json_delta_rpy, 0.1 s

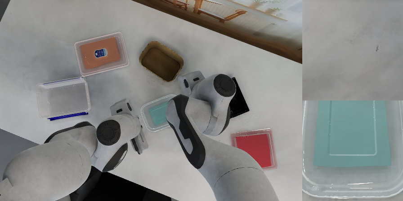R 564 -111 44, -17 17 -97, 70 72 0, 22. L 412 36 44, 17 -17 -97, 70 72 0, 24. Camera 438 -14 973, 8 4 -100, 40 -92 0

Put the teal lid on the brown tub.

{"right": {"position": {"x": 0.1, "y": 0.1, "z": -3.2}, "rotation": {"roll": 0.0, "pitch": 0.0, "yaw": -0.2}, "grip": 0.30}, "left": {"position": {"x": -0.1, "y": 0.0, "z": -3.3}}}
